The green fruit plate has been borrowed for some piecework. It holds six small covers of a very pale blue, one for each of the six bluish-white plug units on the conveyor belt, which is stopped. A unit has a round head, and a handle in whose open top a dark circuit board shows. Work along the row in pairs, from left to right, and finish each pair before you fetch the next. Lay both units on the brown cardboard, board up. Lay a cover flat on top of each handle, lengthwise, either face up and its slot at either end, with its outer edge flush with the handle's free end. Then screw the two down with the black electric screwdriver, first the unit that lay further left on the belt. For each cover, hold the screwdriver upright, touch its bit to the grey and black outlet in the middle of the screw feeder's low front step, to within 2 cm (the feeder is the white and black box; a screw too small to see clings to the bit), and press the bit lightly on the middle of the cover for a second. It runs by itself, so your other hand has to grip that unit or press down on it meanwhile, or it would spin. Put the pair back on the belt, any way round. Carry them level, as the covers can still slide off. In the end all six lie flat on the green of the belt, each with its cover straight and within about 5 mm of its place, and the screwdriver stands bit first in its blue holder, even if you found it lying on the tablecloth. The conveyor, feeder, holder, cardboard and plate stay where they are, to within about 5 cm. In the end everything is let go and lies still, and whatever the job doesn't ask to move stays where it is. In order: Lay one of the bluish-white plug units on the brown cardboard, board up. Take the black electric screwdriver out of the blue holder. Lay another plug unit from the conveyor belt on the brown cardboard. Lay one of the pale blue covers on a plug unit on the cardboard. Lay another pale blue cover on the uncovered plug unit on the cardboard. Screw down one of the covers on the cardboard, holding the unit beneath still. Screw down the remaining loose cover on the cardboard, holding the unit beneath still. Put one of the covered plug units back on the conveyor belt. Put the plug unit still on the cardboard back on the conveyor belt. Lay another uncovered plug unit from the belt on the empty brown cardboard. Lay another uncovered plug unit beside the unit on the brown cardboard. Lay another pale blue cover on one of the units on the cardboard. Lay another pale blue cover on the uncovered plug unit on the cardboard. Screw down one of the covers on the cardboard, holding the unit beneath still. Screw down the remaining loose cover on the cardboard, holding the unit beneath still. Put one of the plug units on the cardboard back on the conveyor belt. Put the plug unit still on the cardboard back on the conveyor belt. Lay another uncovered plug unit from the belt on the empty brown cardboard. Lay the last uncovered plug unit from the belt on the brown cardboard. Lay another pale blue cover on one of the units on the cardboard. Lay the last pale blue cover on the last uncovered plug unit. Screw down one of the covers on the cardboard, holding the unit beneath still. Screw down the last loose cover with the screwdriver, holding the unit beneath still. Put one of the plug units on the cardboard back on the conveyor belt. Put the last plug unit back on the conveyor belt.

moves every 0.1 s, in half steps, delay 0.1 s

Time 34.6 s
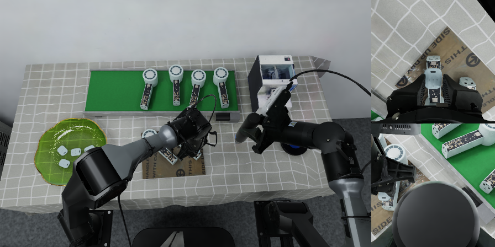C567 R545654316444572541559500580036 L511698311503600500432502426026

hold
L496496498
L496496496
L496496496
L496496496
L496496496
L496496496
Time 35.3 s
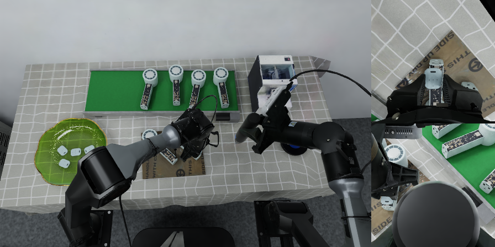C567 R545654316444572541559500580036 L512699311502600500435501424026

L496496498
L498496500
hold
hold
hold
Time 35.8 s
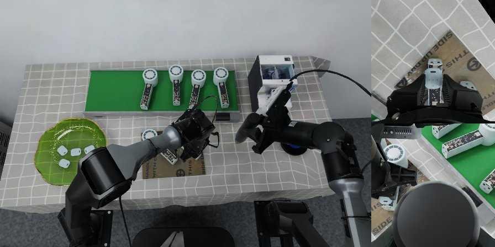C567 R545654316444572541559500580036 L512699311501600500434501424026

hold
L498506498
L496516496
L496520496
L496522496
L498522498
L500522498
L498518500
L498514500
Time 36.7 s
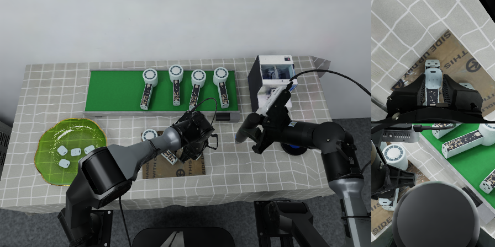C567 R545654316444572541559500580036 L511701310500600500434500424026

L500510500
L500510500
L498510500
L500510500
L500510500
L498510500
L500508500
L500508500
L500510500
L500508500
L500508500
L500508500
L500508500
L500508500
L498508500
L498506500
L498504500
